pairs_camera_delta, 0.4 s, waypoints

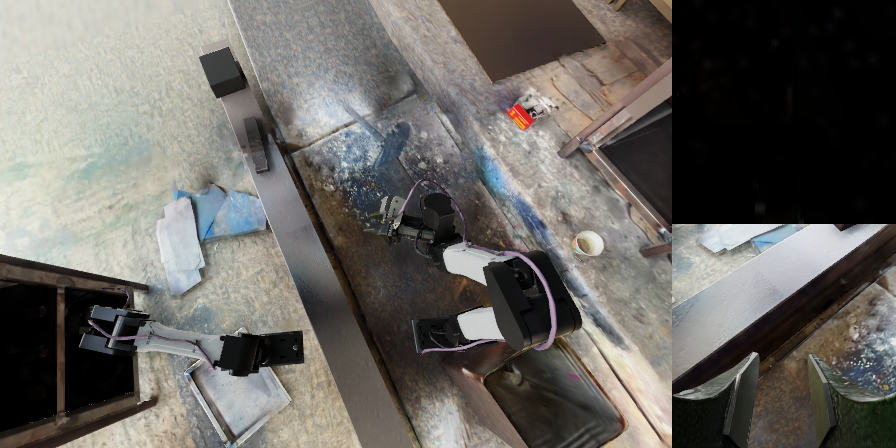R 92 -1 858, -91 -19 38, 30 -92 26, 40. L -780 354 1090, -82 31 48, -17 -94 31, 19. Camera 1271, -1 -31 -95

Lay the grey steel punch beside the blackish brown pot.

R: position x=+0 y=+0 z=+0 rotation rx=+0.1 ry=-0.1 rz=+0.0 grip=+1 | L: position x=+5 y=+0 z=+6 rotation rx=+0.1 ry=+1.0 rz=-0.1 grip=+22
